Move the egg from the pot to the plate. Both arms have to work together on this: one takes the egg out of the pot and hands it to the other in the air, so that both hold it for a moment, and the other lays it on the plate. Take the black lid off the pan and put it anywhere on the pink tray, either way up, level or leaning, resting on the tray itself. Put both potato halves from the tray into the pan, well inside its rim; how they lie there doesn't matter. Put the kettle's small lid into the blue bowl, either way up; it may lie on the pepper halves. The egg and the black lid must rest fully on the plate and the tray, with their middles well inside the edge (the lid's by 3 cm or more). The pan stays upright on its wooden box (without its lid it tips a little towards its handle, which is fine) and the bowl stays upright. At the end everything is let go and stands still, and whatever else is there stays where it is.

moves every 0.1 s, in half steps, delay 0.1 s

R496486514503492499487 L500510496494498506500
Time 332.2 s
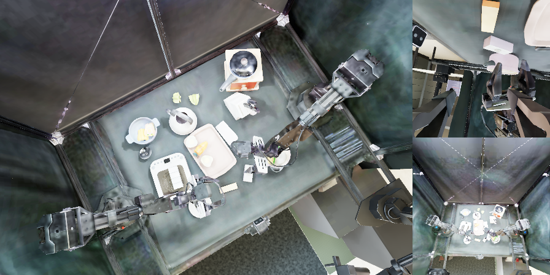C579 R543767272452583472502469405062 L517749247586547519471515594061

R493472528505486499487 L501516491487496511500
R487450543506482497492 L505526484479494516500
R485434549505480496500 L509524480476494518500
R484434539502484497500 L512518484479494516500
R482428538501482498500 L507516488482490515500
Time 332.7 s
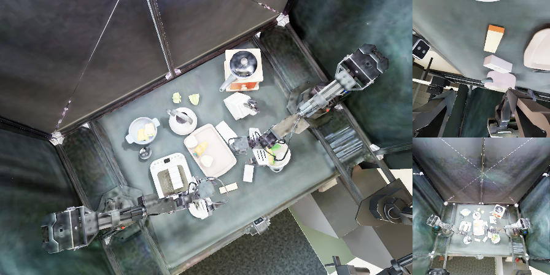C579 R543763281460588473516477404049 L516756244579559516465523591061

R483428541504478500500 L506516490481486517500
R482428538504478500500 L503516490483486518500
R479426541504478500500 L504514493489486519500
R481426545505476499500 L500514496491486520500
R482430543504478500500 L500512500493488517500
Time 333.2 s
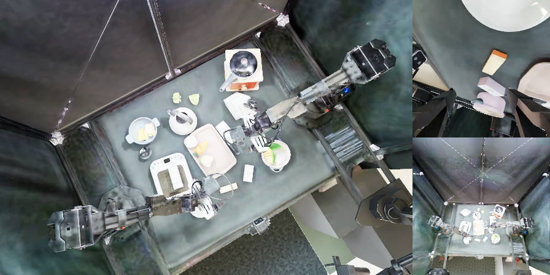C579 R540752292469591473533483407049 L515762242567573513450531581061

R481428545504478500500 L499508502493484517500
R482426547506474501500 L498510503492480518500
R484430544506478501500 L499508502493482517500
R487436550506476501500 L496506507494478518500
R488438557506474501500 L497502510495476516500
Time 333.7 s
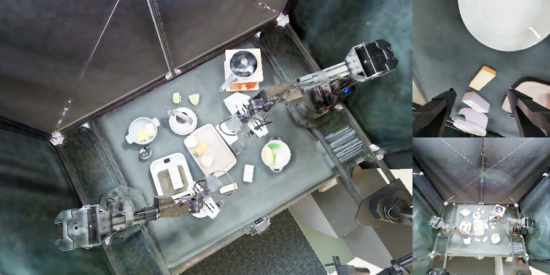C579 R538741303478594474551489414049 L513767242553583516435527571061

R491446552506478501500 L497500512499478513500
R492454558506478501500 L496498514500476512500
R498462563507474500500 L494496515502474513500
R497466561506476501500 L495494516502476513500
R499474566507478500500 L495492516505476512500
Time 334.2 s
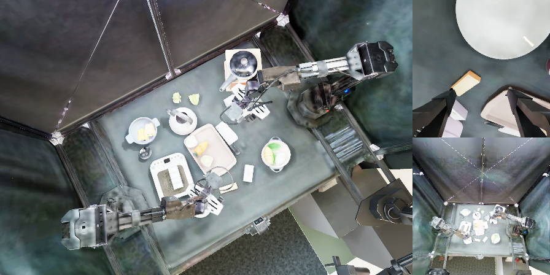C579 R537733318485596477567493426049 L510770244538590523419520556061

R499478569510474499500 L493490519506472513500
R499482566508476498500 L494492518506476510500
R499482569508478498500 L495488520509474508500
R502482573510474499500 L496482523510472506500
R500482567510476499500 L497480521512474507500
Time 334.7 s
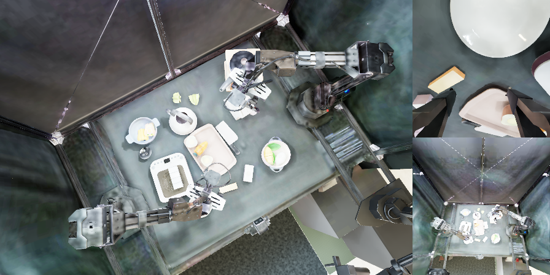C579 R539730333492598482580496441049 L507770248523592532408510538061

R498482571510478499500 L496480523513474505500
R500482572510476499500 L495480525514472504500
R499484569508478498500 L496476523514474504500
R500482572510476499500 L498474524515474502500
R501482574510474499500 L498474524515474502500
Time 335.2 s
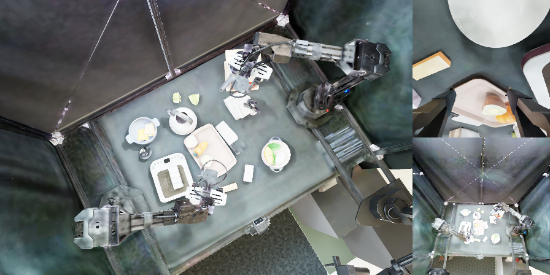C579 R540728350498599489590497457049 L504768252510590543402502518061

R499482569509476501500 L499472522516476500500
R500484564509480501500 L500476516513482501500
R499486553507482500500 L502478513510486499500
R497486545505484499500 L503482511508490498500
R497486537504488500500 L504482509506492497500
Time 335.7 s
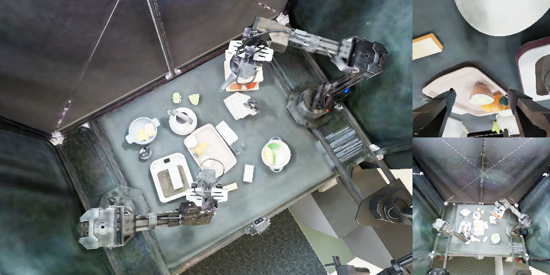C579 R541726364501600496596497474049 L503766255501586550400499503061

R496488530503490502500 L505482507506494497500
R496488523503492502500 L505484507505496499500
R495490520503494502500 L507486504
R497490517502494501500 L506486506
R495490516502494501500 L507486504
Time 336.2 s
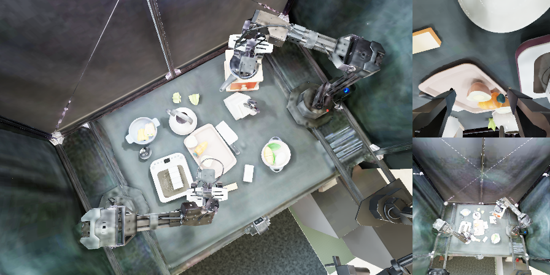C579 R542726370503600499598497481049 L502766256499585552400499500061

R495490516502494501500 L506488506
R495490513501494503500 L507488504
R496492507 L507486504
R494490503 L507486504
R494490499 L507486504
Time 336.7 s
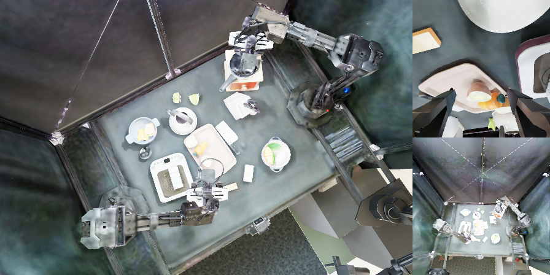C579 R542725373503600500599497485049 L502766256499585552400498500061

R494492499 L507486504
R494492499 L507486504
R494492499 L507486504
R494492499 L507486504
R494492499 L507486504
R497494498 L507486504
R497496498 L506486506
R497494498 L507486504
R497496498 L507486504
R497496498 L507486504
R497496498 L506486506
R498496496 L504488505
R497496498 L507486504
R497496498 L507486504
R497496498 L505488503
R497496498 L507486504
R497496498 L507486504
R497496498 L507486504
R498496499 L507486504
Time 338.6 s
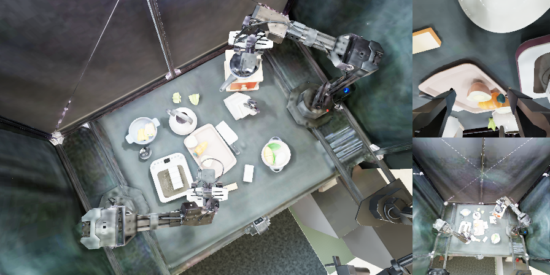C579 R542725373502600500599498485049 L502766256499585552400499500061

L507486504
L507486504
L507486504
R500510500500494500500 L505492524497500498500
R499520497500488500500 L506496545490500497500
R500534496500480500500 L505500572481498496500
R503544495501476498500 L503504587477494496500
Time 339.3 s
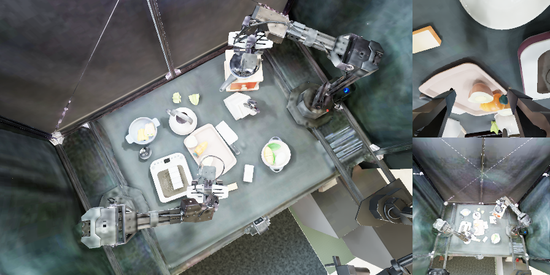C579 R541726373502600500599498490049 L503767259499588548400498502061

R504540493501480498500 L504500576480494495500
R504542493501480498500 L507506569482496494500
R503548490499476497500 L509510565482498494500
R502554492499480497500 L507520560489498496500
R502558492499486497500 L503526550493496496500
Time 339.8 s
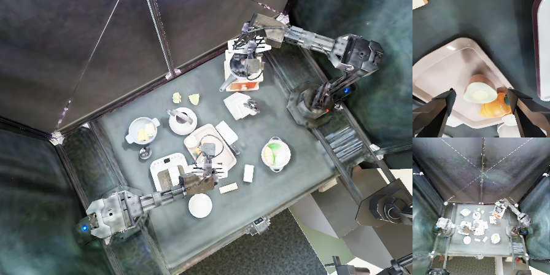C579 R541734373502600500600498506049 L503771273499594533400499501061

R504552493499492497500 L506524534
R502542492 L508518523
R502528492 L506504517
R504518493 L504494514
R504510493499496497460 L502490513501498498460
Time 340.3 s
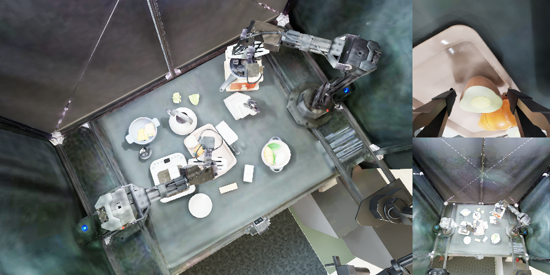C579 R541741373501600501600499510049 L503777277499595530400499500061

R504510493499496497460 L502486513504498498460
R504510493499498497465 L502486513502498497460
R504510493499498497477 L504486514502500497460
R505510491499498497477 L502486513504498498460
R505510491499498497477 L503486511504498498460
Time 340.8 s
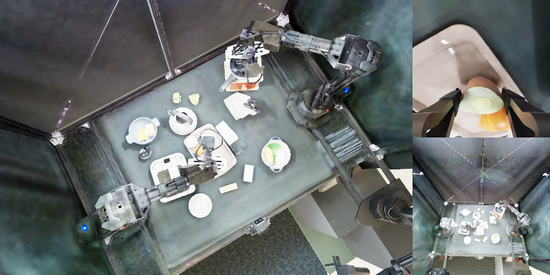C579 R541741373501600501599499511024 L503778277499595530400499500046

R505484491 L503462511
R504460493 L502436513
R513438470499494497490 L512408535510504494490
R518424448502490501490 L523384557516510488490
R525442424501486503490 L528394579522514485490
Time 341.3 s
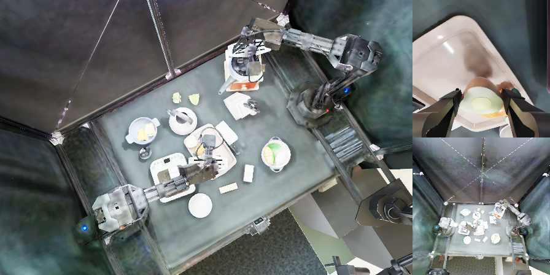C579 R542735371504600500599496512024 L504771279499595531400498503046

R529464418501484503490 L527412585524514486490
R535484416502486501490 L528424588526516487490
R529494438500490500490 L522436566520512489490
R529496438500490500490 L522440566520510489490
R533496431501490498490 L525436572523512488490
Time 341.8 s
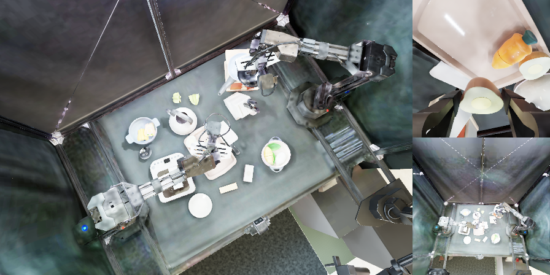C579 R547728356502600501598498522024 L508760293509590543401503514046

R536496417501486498490 L528432583526516487490
R528498435501488498490 L519446567519512490490
R528498440501488498490 L517448567519510490490
R533498436499490497490 L521444572522512490490
R536498422501486498490 L526436582525516489490
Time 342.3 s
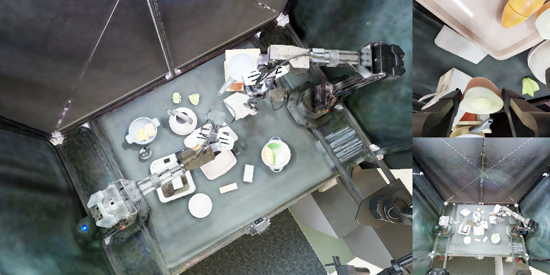C579 R552727343501600501596498530024 L513752305518583552403506525046

R530500436501488498490 L518446568519512490490
R524500438501488498490 L518444568519512490490
R523500432501490498490 L521442572522514490490
R525500420501486498490 L525434581525514489490
R520500438500488500490 L518444566519510490490
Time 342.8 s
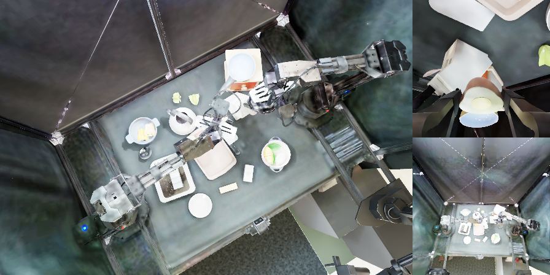C579 R556725330501600501593499537024 L518747317528576558407507535046

R509502441501490498490 L517442567520510489490
R500500433501490498490 L522440573523514488490
R493500417501486498490 L524434583526516487490
R493502436500488500490 L518442566520510489490
R478508441500492500490 L515442566519510488490
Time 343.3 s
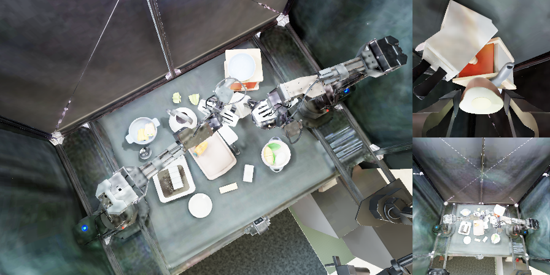C579 R557725313501600502589498546024 L523740332539566565412506547046

R462514441500494500490 L521440572520512489490
R452518431500492500490 L524432583524514486490
R466514448500492500490 L515442566519510488490
R462524455500492500490 L514442564520510489490
R453534457500492500490 L518436568521512487490
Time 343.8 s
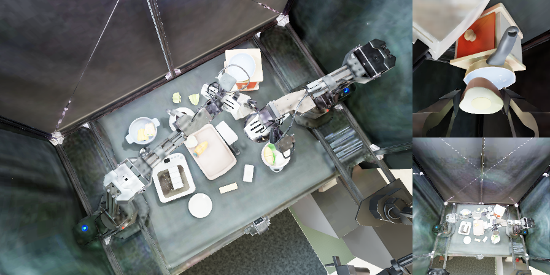C579 R550727302501600502586498551024 L528735345548557567418504557046

R445544452500492500490 L522434578524514486490
R461532464500492500490 L512438563520508486490
R460534465500492500490 L505440551516504488490
R455542467500490500490 L508442542515506490490
R445552463499488502490 L510440543516506488490
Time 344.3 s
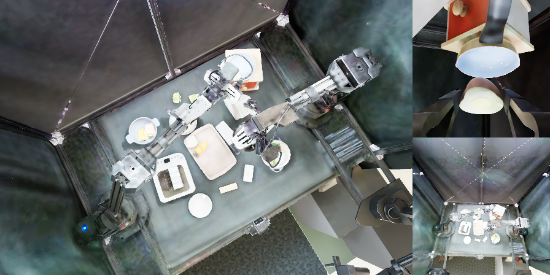C579 R540735295502600502584497555024 L532732356557548567423500564046

R461538471499492502490 L503446534511504488490
R460536470499492502490 L499446522510500490490
R455542467499492502490 L494450515508498493490
R447550464499490502490 L495450509508498493490
R461536471499492502490 L495450509507498492490
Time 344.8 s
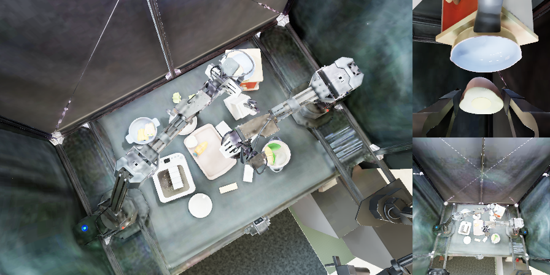C579 R529745289502600502580497560024 L533731360559544567425499566046

R463534472499492502490 L496452507506500494490
R463534472499492502490 L496452507506500494490
R461532471499492502490 L493452508507498495490
R467526474499492502490 L492454509507498495490
R474520478499494502490 L492452509508498493490
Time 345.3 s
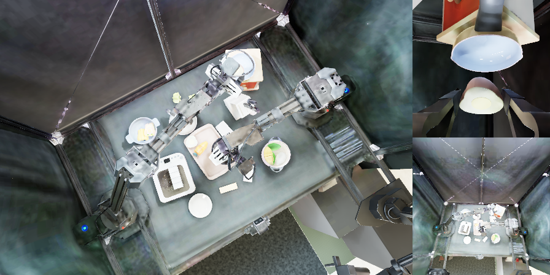C579 R520754285502600502577497564024 L534731360560544567425500567046

R480514482 L493454508507498492490
R485508482 L493454508506498494490
R487508486499496502490 L493456508506498494490
R489506487 L492456507506498494490
R490506485 L493456508506498494490
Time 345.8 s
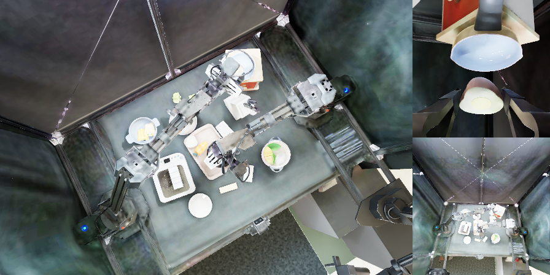C579 R516758282503600502576497565024 L534730360560544567425500567046

R489504487499496502490 L493454508506498494490
R491502488 L494456506507498495490
R495498488 L494456506507498495490
R498494492 L493452508506498494490
R501492494 L495456504506500494490
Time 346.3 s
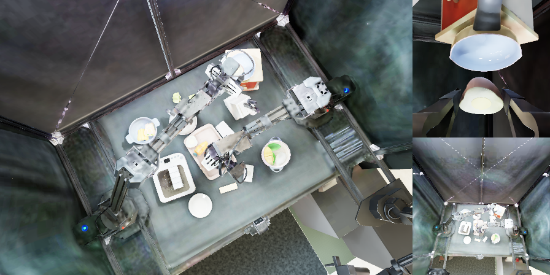C579 R514760281502600502575497566024 L534730361559544567425499566046

R501492494 L494452506507498492490
R501492494 L493452508508498493490
R503492495 L493454508507498495490
R503492495 L493458505506498494490
R503492495 L493456505506498494490
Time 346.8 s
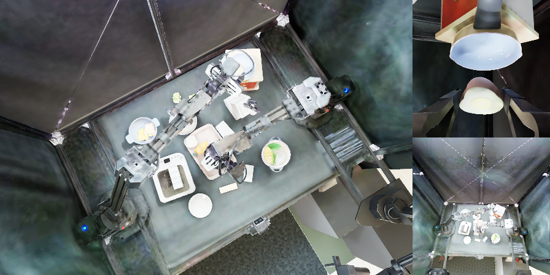C579 R514760281502600502575497566024 L534730361560543567425499566046

R503492495 L493458505506498494490
R503494495 L493458505505498496490
R503494495 L493456505506498494490
R503494495 L493456505506500494490
R503492495 L494456506506500494490
R503494495 L492456507506498494490
R502494497 L491458508506498494490
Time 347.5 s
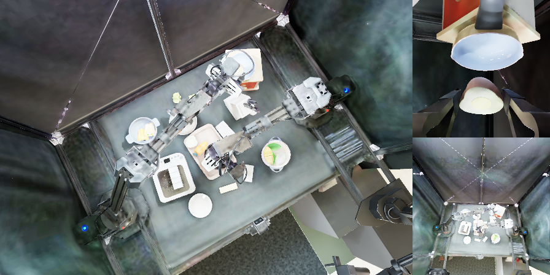C579 R514760281502600502575497566024 L534730360560544567426500567046

R502494497 L492456507506498494490
R501494498 L492458507506498494490
R501492498 L491458508506498497490
R502494497 L491458508505498496490
R502494497 L492458507506498494490
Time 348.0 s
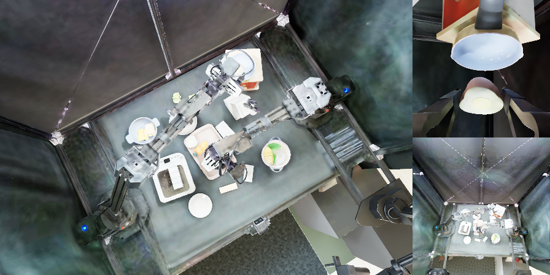C579 R514760281502600502575497566024 L534730361560544567426500567046

R501494498 L492454507506498494490
R501494498 L491456508506498494490
R501496498 L491456508507498495490
R500494500 L491454508507498495490
R500494500 L493456508506498494490
R500494500 L492456507506498494490
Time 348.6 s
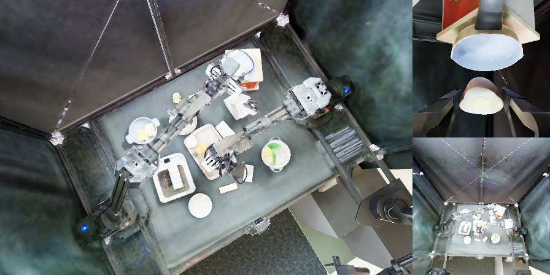C579 R514760280502600502575497567024 L534730360560544567426500567046

R500494500 L492456507506498494490
R504510498 L500464523506498494490
R505526496 L510472538506498494490
R507538495 L515484550507498495490
R509544496 L516486553507498495490
R509548501 L514484547507498495490
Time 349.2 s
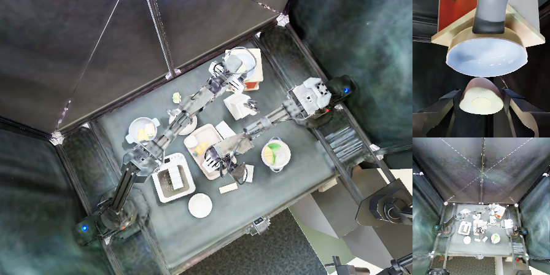C579 R514763279501600501574499567024 L537734365560544567426500567046

R508550502 L514482540507498495490
R509548501 L512482535507498495490
R508548502 L510480531507498495490
R505542503 L507476527507498492490
R506540501 L505470524507498492490
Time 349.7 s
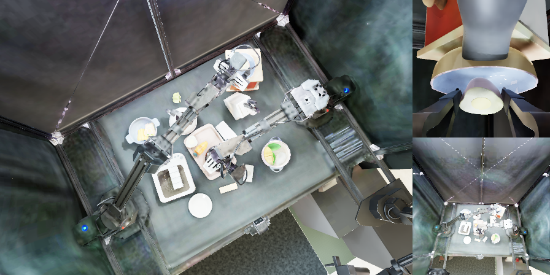C579 R515770279500600501574499568024 L542743372560545567426500567046

R506530501 L501458519507498492490
R505522503 L496448514508498493490
R508518502502502497527 L493442512508498493514
R507516504502502497527 L492442509508498493513
R505508503501502498523 L492442509508498493511
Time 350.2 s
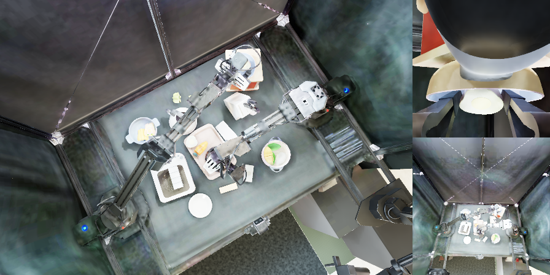C579 R515774279501600501574499567036 L543745373560544567426500567052

R503506502501500498505 L492442509507498492500
R503508502 L492446509506498494500
R503508502 L492444509506498494500
R503508502 L492444509507498495500
R503486502 L479424500508498493500
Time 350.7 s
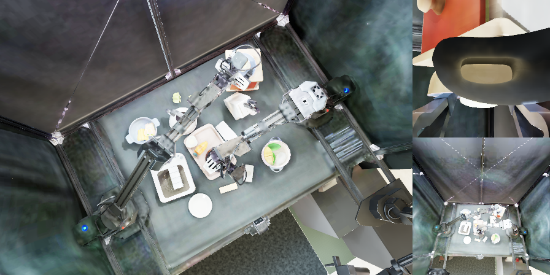C579 R515774279501600501574498567050 L543745373560544567426500567057

R502464504 L471404486508498493500
R482448508505504503511 L454382471504494493500
R456434512507506508511 L443374458502492492500
R447436516507506511507 L440380460501492494500
R442456520508508509500 L434402457499488495500
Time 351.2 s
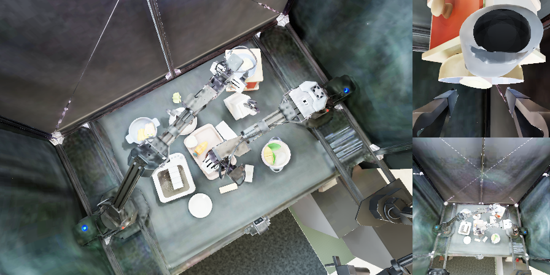C579 R512767280500600505574497567060 L537741367558548566424502565057

R433478528510510510500 L428426456493484496500
R428488532513512510500 L423436453490482497500
R443492527511510509500 L439438465495486497500
R456494523508508507500 L439444465495486497500
R462492517506506506500 L432450458492484498500
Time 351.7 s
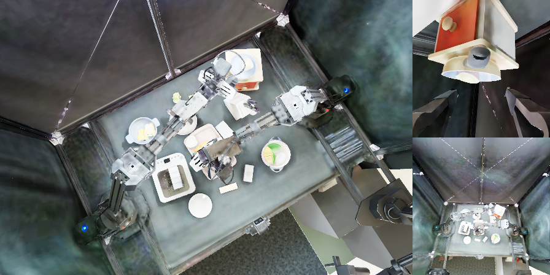C579 R501762283494599512578497563061 L525738358550556566418507556057

R461494519506506506500 L425450454489482498500
R469494517504506505500 L439448465494486499500
R479494516502506504500 L439452465492486498500
R487496511 L432456461490484497500
R492496509 L424460456488482497500
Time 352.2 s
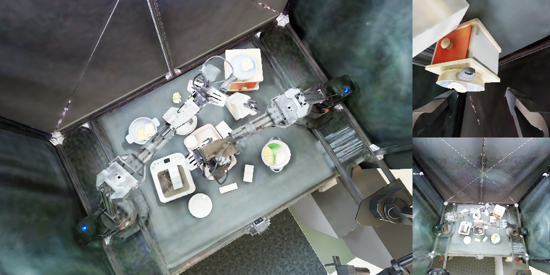C579 R496761285492599515579497562061 L513739348541565563412511546057

R492496509 L437460468494486499500
R492496509 L437464466492486498500
R492496509 L433466459489484498500
R494496510 L425468454487480499500
R494498510 L440466468492484498500
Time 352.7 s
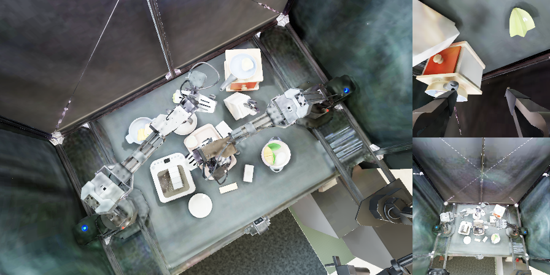C579 R495761285491598515579497562061 L500740338533574559407514535057

R492498509 L438468467492484498500
R494496510 L433476459488484500500
R492498509 L426478452486482501500
R494496510 L441478466489484498500
R494496510 L441478466489484498500
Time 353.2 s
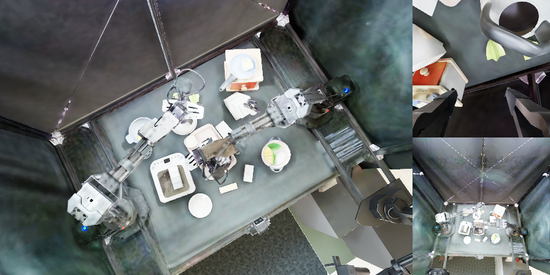C579 R495761285491598515579497562061 L487741329525582552404515522057

R494496510 L436480458488482497500
R492496509 L426484452484480500500
R491496511 L441482466491484499500
R495498509 L442484464491486499500
R496498507 L436488458488484500500
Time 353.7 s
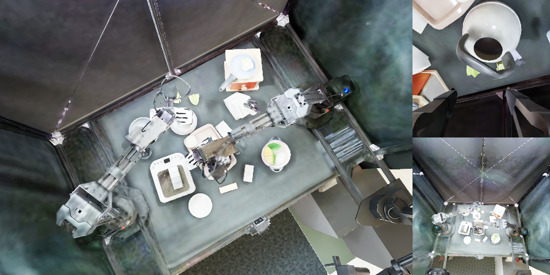C579 R495761285491598515579498561061 L476742321519587545402515511057

R495500504 L427490451484480500500
R497498505 L442488464488484500500
R498500503 L444494465488484500500
R496498507 L440502460486482501500
R497500505 L430506453483480502500
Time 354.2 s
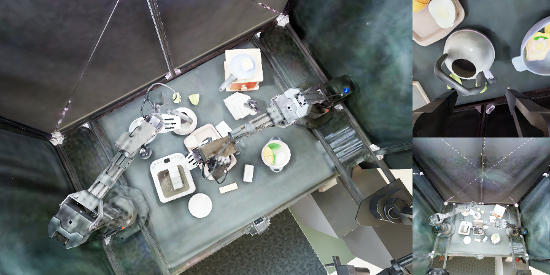C579 R495761285491598515579498561061 L465744312513593536401514499057

R497500505 L445502463488484500500
R497498505 L447508464488484500500
R497500505 L444520461485482503500
R497500505 L435526456482480503500
R497500505 L448518465486484501500
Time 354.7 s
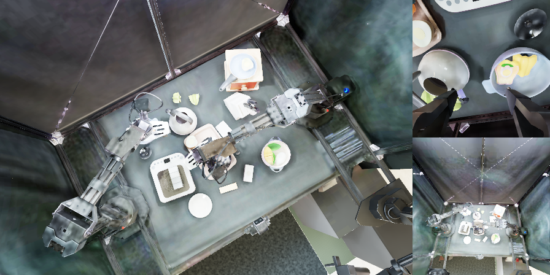C579 R495761285491598515579498561061 L453749303507597524402511486057

R497498505 L452518467488484500500
R497500505 L455520469488486500500
R497500505 L456524468487486502500
R497498505 L461520475490488501500
R497500505 L469514478492490502500
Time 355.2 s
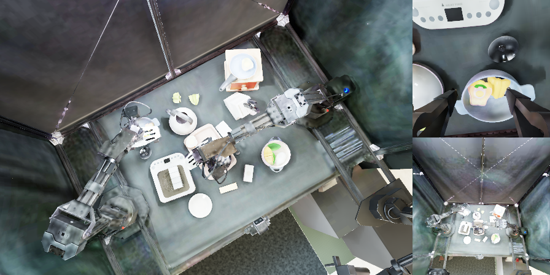C579 R495761285491598515579498561061 L443756295503599512404506473057

R497500505 L473510482495492501500
R497500505 L476506486496494500500
R497500505 L481504489497494501500
R497500505 L482502492497494501500
R498500503 L483502493
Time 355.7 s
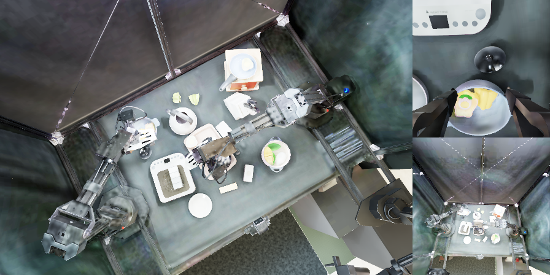C579 R495761285491598515579498561061 L439759291502600507405504469057

R497498505 L483502490497494501500
L484502491
L489500496
L491496499
L495494501
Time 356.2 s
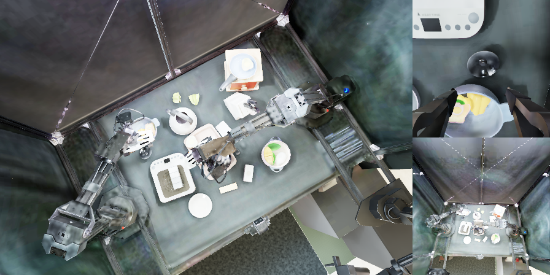C579 R495761286491598515580498560061 L436761289501600504406503467057

L496494500
L495492501
L495492501
L497494501
L497496501
L497494501
L497496501
L497494501
L496494502
L497496501
L497494501
L497496501
L497494501
L497496501
L496494502
L498496499
L497496501
L497494501
L497496501
L497496501
L498496499
L497496501
R489514515 L504514486
R476528534 L511534469
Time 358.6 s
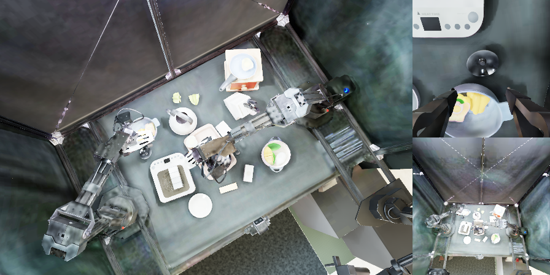C579 R494761286491598515580498560061 L436761289502600504406503466057

R466544550 L517552463
R460552560 L521562464
R471542546 L515548474
R481544533 L504550498
R485548522 L494556518
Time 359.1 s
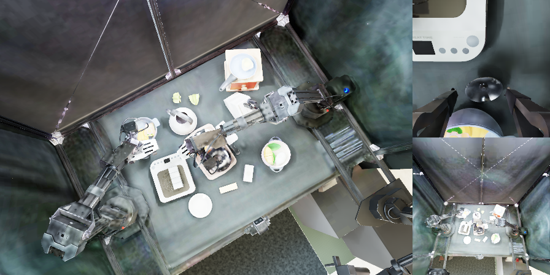C579 R488769295491598515581498559061 L439772283502600505406504466057

R491550516 L488548528
R497548512 L486532529
R500532512 L490516522
R502520508 L495504516
R505510507502498497460 L498498511500500500460
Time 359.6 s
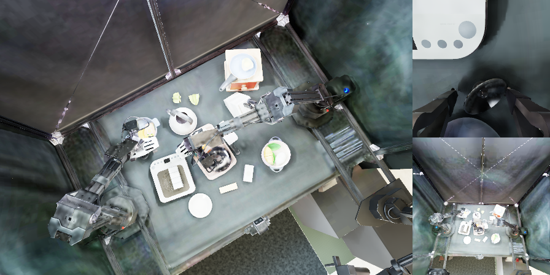C579 R486777297490598515580499560061 L437780287502600504406503466057

R505508507501498498460 L499496509502500501460
R503506506501498498460 L499496509502500501460
R505508507501498498460 L500496507500500500475
R506508506502500497460 L499498506500498500479
R504504505501498498460 L500502504500500500480
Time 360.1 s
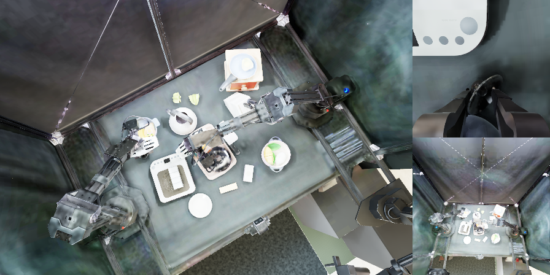C579 R486777297490598515580499560045 L438779287502600505406503466020

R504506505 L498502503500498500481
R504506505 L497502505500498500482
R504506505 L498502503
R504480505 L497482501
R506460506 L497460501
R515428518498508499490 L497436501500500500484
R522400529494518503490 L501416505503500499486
